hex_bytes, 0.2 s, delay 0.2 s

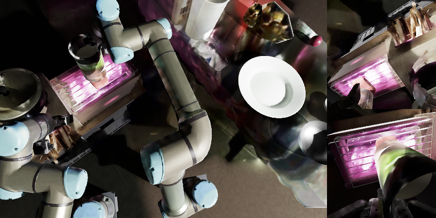R -228 795 583, -31 92 23, -86 -17 -47, 13. L -347 789 242, -7 89 45, -99 0 -14, 87. Camera 1214, 7 94 34, 100 -8 0

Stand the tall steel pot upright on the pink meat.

803806811800800800FFF800800800800800800008
